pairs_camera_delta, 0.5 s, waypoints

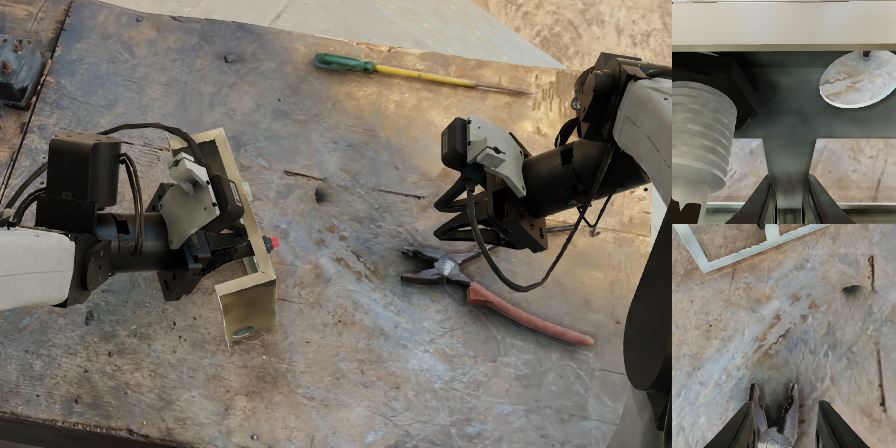R 113 -6 763, -78 29 55, 6 -84 54, 31. L -98 17 794, 80 -1 60, 35 82 -45, 15. Camera 759, 5 -46 -89

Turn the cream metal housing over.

R: position x=-100 y=-33 z=+4 rotation rx=+4.7 ry=-18.3 rz=-13.3 grip=+1 | L: position x=+11 y=-4 z=+5 rotation rx=+2.1 ry=+5.2 rz=+1.7 grip=-15
